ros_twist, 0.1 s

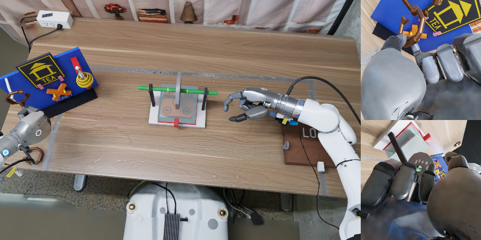R 493 -158 199, -34 66 -67, -91 -41 7, 25, tips -60 -146 231, -57 -180 230, -28 -136 138, -7 -141 132, 7 -153 121. L 452 492 187, 68 59 -43, 66 -75 1, 10, tips -60 157 217, -60 177 217, -32 148 126, -15 158 120, 5 161 111. Camera 110 -17 1036, 39 2 -92, 5 -100 0

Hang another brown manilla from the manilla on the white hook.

right_twist: {linear: {x: 0.000, y: 0.000, z: 0.000}, angular: {x: 0.00, y: 0.00, z: 0.00}}
right_gripper: {position: 0.028}
right_thumb: {thumb_x: 0.000, thumb_y: 0.000, thumb_z: 0.000}
right_index: {index_x: 0.000, index_y: 0.000, index_z: 0.000}
right_middle: {middle_x: 0.000, middle_y: 0.000, middle_z: 0.000}
right_ring: {ring_x: 0.000, ring_y: 0.000, ring_z: 0.000}
right_little: {little_x: 0.000, little_y: 0.000, little_z: 0.000}
left_twist: {linear: {x: 0.044, y: 0.039, z: -0.003}, angular: {x: -0.03, y: 0.00, z: -0.06}}
left_gripper: {position: 0.000}
left_thumb: {thumb_x: 0.000, thumb_y: 0.000, thumb_z: 0.000}
left_index: {index_x: 0.000, index_y: 0.000, index_z: 0.000}
left_middle: {middle_x: 0.000, middle_y: 0.000, middle_z: 0.000}
left_ring: {ring_x: 0.000, ring_y: 0.000, ring_z: 0.000}
left_little: {little_x: 0.000, little_y: 0.000, little_z: 0.000}
